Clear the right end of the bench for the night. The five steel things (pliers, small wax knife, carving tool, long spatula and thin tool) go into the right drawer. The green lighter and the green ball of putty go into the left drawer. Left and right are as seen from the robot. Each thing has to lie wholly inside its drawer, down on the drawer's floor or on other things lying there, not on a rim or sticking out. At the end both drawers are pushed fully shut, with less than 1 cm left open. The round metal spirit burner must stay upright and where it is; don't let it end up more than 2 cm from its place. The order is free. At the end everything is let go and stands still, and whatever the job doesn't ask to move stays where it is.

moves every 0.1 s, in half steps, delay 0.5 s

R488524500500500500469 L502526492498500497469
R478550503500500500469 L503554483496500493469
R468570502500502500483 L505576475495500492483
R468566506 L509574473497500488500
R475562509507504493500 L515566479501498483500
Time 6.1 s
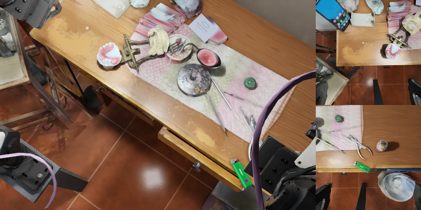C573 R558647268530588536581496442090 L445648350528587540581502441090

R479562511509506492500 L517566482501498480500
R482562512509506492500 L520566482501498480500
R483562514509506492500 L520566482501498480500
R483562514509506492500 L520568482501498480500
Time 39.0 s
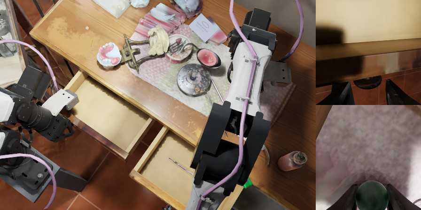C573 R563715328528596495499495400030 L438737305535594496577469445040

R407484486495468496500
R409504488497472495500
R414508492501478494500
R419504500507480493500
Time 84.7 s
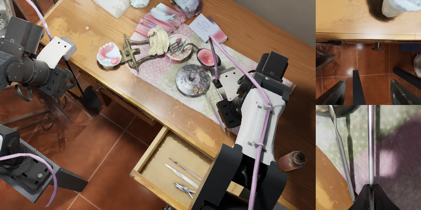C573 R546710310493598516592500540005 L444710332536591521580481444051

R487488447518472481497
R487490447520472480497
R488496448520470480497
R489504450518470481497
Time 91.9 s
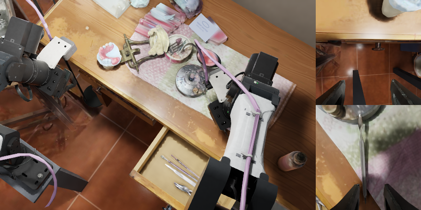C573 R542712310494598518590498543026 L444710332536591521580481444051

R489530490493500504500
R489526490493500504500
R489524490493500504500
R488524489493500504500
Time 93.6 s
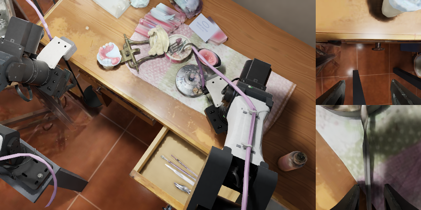C573 R541719309492598516590500543010 L444710332536591521580481444051

R500468500499498498497
R500438500498494497497
R502396503498492497497
R504362507500488493497
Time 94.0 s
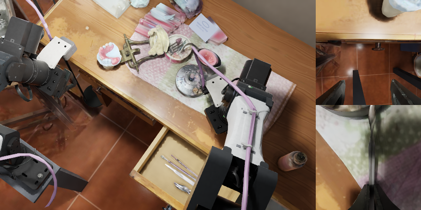C573 R541719309492598516590500543005 L444710332536591521580481444051

R502344496501484490497
R494344480498480489497
R479380449491474487497
R468412425488470486497
R460458409486468485497
R460488406487470484497
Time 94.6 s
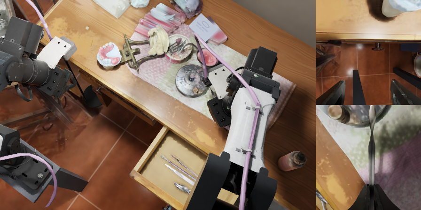C573 R541704312493598517589499545004 L444710332536591521580481444051

R466516412490472485497
R471526423494474483497
R477532439501474483497
R481534453505476482497
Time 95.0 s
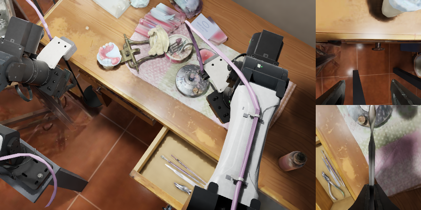C573 R536689306495599515583496555004 L444710332536591521580481444051

R488540463508478483497
R491546468508480483497
R494554476508482483497
R496558483509482485497
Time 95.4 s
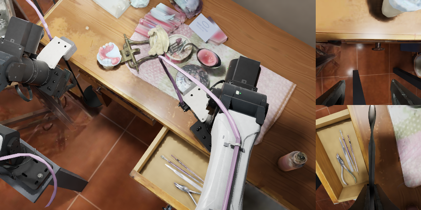C573 R528695290496600506576499565004 L444710332536591521580481444051

R500562493509484485497
R504562499510486486497
R506564506510488486497
R507570507511490488497
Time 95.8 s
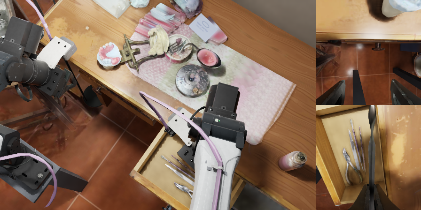C573 R523704282499600505569497572004 L444710332536591521580481444051

R506576506508490487497
R506578506508490487497
R507570510510490489497
R509560513510490489497
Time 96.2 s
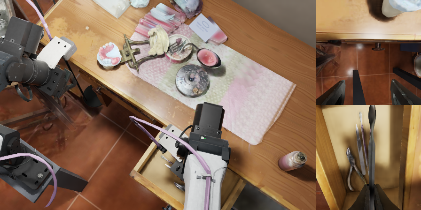C573 R521716277501600506565495576004 L444710332536591521580481444051

R511548517510492489497
R512528518511492491497
R512524514508494490497
R509522511506494491497
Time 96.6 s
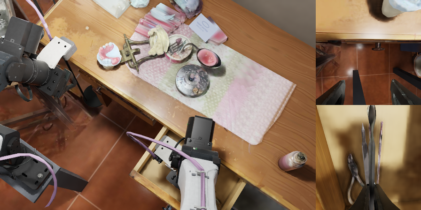C573 R519729274502600504562495578004 L444710332536591521580481444051

R508524505503494491497
R508522502502494492497
R508518502503494493497
R508518502503496493497
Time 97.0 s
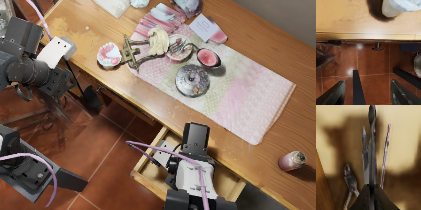C573 R519736275504600507561492579004 L444710332536591521580481444051

R507518500502496492497
R509516499502496492497
R508510502502496492497
R511504502500496493497
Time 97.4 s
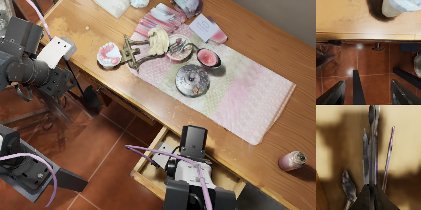C573 R518740275504600508560491579004 L444710332536591521580481444051

R511502502500496493497
R510502501498496494497
R510502501500496493497
R510500501500496493497
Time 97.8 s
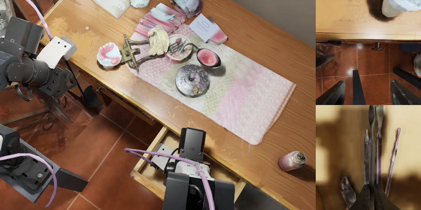C573 R518742274505600509559490580004 L444710332536591521580481444051

R508500502499498496497
R504500499
hold
hold
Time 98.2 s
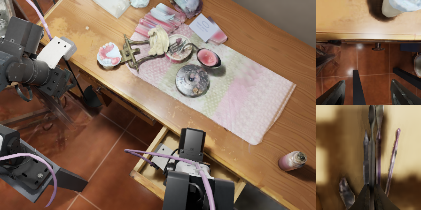C573 R518742274505599509559490580004 L444710332536591521580481444051

hold
hold
R500500500500500500523
R501500502500500500523
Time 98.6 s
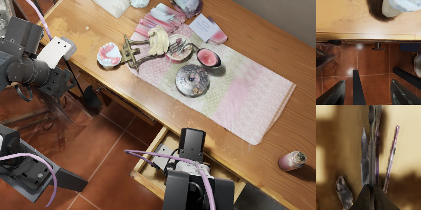C573 R519742274507599509558489581004 L444710332536591521580481444051

R501500502500500500517
hold
hold
hold
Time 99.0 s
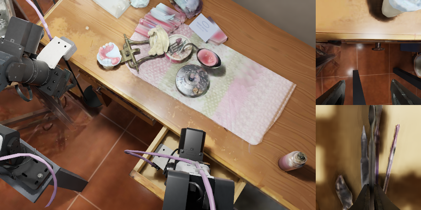C573 R519742274507599509558489581017 L444710332536591521580481444051

R499466503
R499434503
R498394501
R498370497
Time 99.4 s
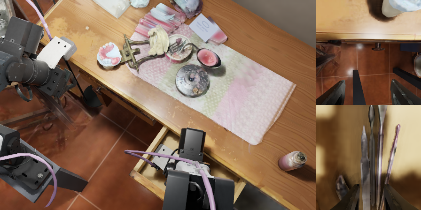C573 R519742274507599509558489581026 L444710332536591521580481444051

R476390468
R455418439488500503500
R433464415482500505500
R430488412483506504500
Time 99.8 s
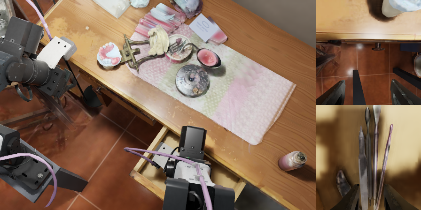C573 R520735277508599512558486580026 L444710332536591521580481444051

R430506412485510503500
R433508415488512500500
R435506426493514500500
R438504431496516501500
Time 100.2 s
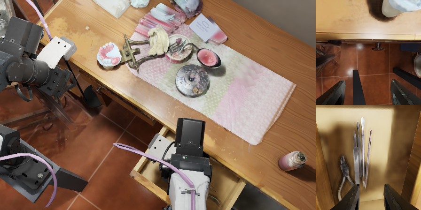C573 R514718276507599515554483582026 L444710332536591521580481444051

R445516433496518501500
R448526436496520501500
R469548453496520501500
R485562474500520500500
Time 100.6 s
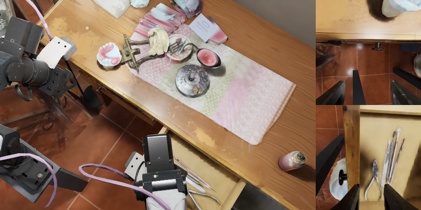C573 R501718265506599511551488585026 L444710332536591521580481444051

R504568502503518501500
R508560523508512502500
R513540546514508503500
R522524560516506502500
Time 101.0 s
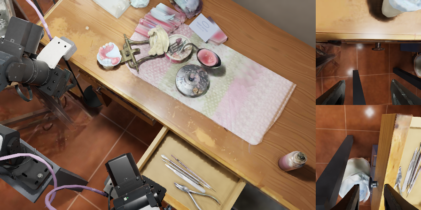C573 R492722255507600507550491586026 L444710332536591521580481444051

R531514566516500499500
R535512568517496496500
R540508579525494491500
R547506598535496484500
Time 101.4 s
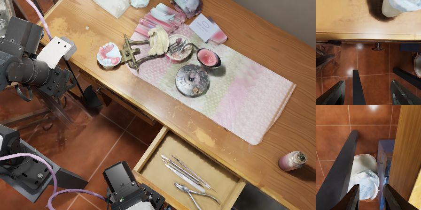C573 R493732254509600504557492582026 L444710332536591521580481444051

R553504611542496480500
R558502618546498475500
R559500624547498474500
R561496627550498474500
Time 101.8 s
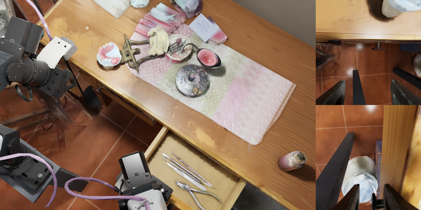C573 R499735260509599504558491581026 L444710332536591521580481444051

R559492626550500474500
R554486620550500477500
R547482613546500479500
R535476594540500484500
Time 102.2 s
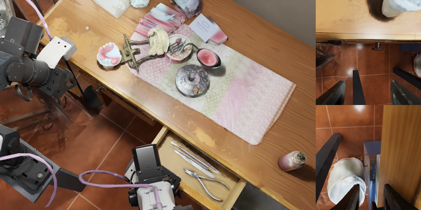C573 R507740270518597517555476580026 L444710332536591521580481444051

R530474586536500486500
R525474579535500487500
R526478573533502488500
R525476572531502489500
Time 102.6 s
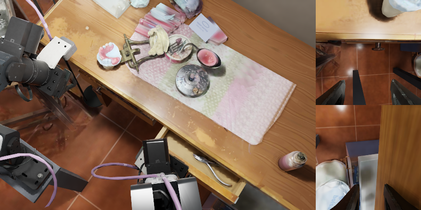C573 R513742279525593527552464578026 L444710332536591521580481444051

R523476568529504490500
R523476564528504491500
R522476562528504491500
R522476562528504491500
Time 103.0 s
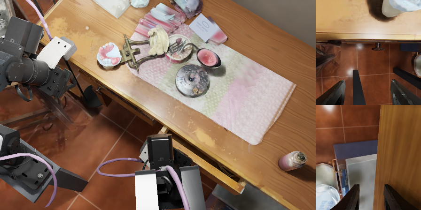C573 R516743284529590534549456576026 L444710332536591521580481444051

R517474556526504492500
R514474551523504495500
R512474544521504496500
R512474544521504496500
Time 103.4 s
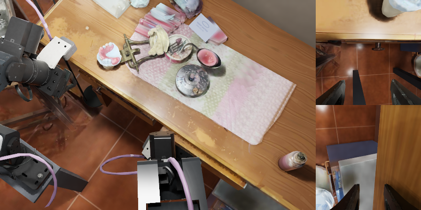C573 R518743287531587537547452574026 L444710332536591521580481444051

R511474543521504496500
R511474543521504496500
R510476541519504497500
R509478535518504498500
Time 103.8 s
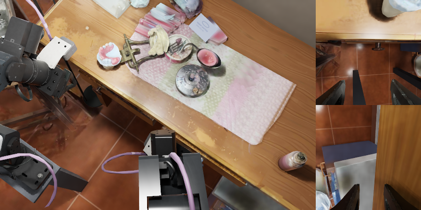C573 R518743289532586539546450573026 L444710332536591521580481444051

R505484526513502498500
R503490515509500499500
R503490515509500499500
R503490515509500499500
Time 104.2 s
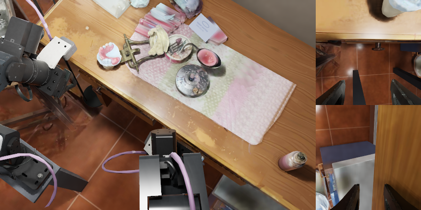C573 R519742292533584542546446570026 L444710332536591521580481444051

R503490515509500499500
R503490515509502499500
R503490515509502499500
R503490515509502499500
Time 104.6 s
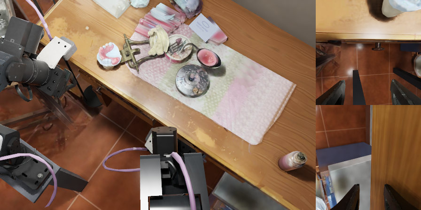C573 R520741292534584543546445570026 L444710332536591521580481444051

R503490515509502499500
R503490515509500499500
R503490515509502499500
R494474502502502503500
R485458491497502507500
R476444478490500511500
R470442465484500515500
R466452451476502518500
R462456441470500520500
R467476445473500517500
R474496450475500514500
R479520447476500511500
R479526447475500509500
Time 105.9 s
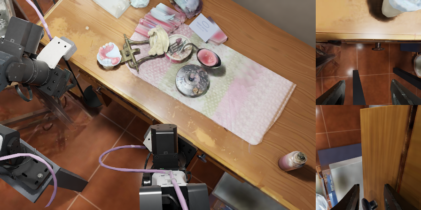C573 R518731291531585542549448570026 L444710332536591521580481444051

R481526448478498510500
R480524451478498510500
R486522457481498508500
R489518462484498505500
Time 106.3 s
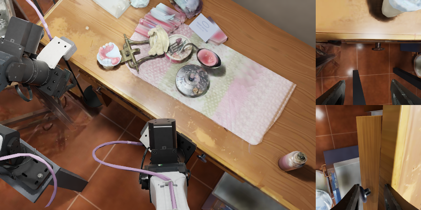C573 R516725291528587541551450570026 L444710332536591521580481444051

R495514470488498503500
R497510478491500501500
R500506486
R501502494
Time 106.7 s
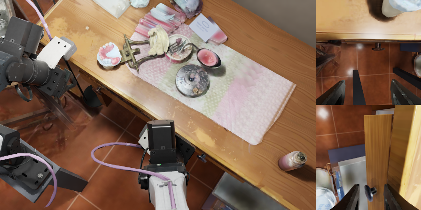C573 R515726289526589537552455572026 L444710332536591521580481444051

hold
hold
R502498503
hold
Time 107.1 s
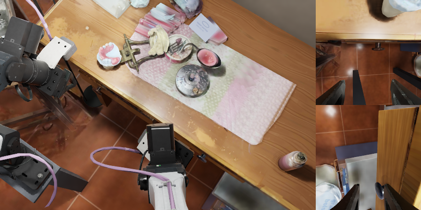C573 R514728285525591532553460575026 L444710332536591521580481444051

hold
hold
hold
hold
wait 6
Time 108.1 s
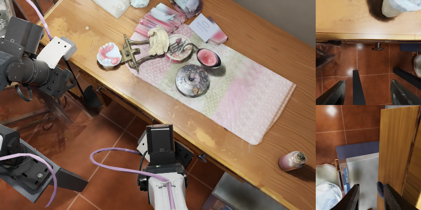C573 R514728285525591532553460575026 L444710332536591521580481444051

done
